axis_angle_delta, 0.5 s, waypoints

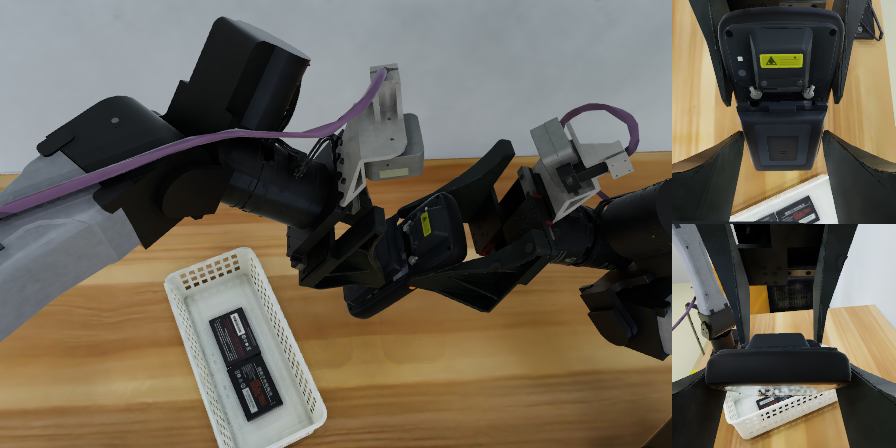R 190 -37 290, 3 97 23, 100 -1 -8, 75. L 191 5 283, -6 -85 -52, -100 3 7, 59. Camera -64 74 723, 54 -7 -84, -7 -100 3

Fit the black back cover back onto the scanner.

right position: 0.0 0.0 0.0; rotation: -0.50 -0.83 -0.24 0.4; gripper: 3.4
left position: 0.0 -0.6 -0.6; rotation: 1.00 0.02 0.00 1.6; gripper: 1.8
